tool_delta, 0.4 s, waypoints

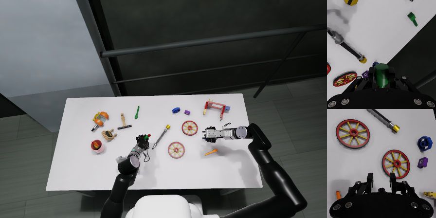R 238 1142 423, -62 74 24, 1 -30 95, 27. L -104 1133 400, 21 65 73, -59 -52 62, 20. Camera 1277, 0 89 46, 100 0 0

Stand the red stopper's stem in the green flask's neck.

R446513474515509526501 L500500500500500500484
